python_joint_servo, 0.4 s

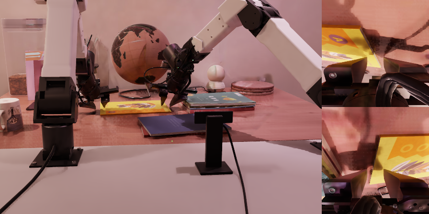R joints 34 140 105 -16 7 23, 507 27 15, 56 26 -79, -20 96 18, 31. L joints -2 119 58 19 10 -4, 493 262 14, 71 -19 -68, 10 98 -17, 30. Camera -699 153 296, 97 -8 -24, -9 -100 0
right.servo_j([0.598, 2.444, 1.827, -0.273, 0.121, 0.408])
right.gripper.move(0.031)
left.servo_j([-0.028, 2.075, 1.015, 0.338, 0.182, -0.071])
left.gripper.move(0.030)

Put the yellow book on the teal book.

right.servo_j([0.610, 2.462, 1.857, -0.284, 0.131, 0.410])
right.gripper.move(0.030)
left.servo_j([-0.047, 2.073, 1.025, 0.311, 0.172, -0.081])
left.gripper.move(0.029)
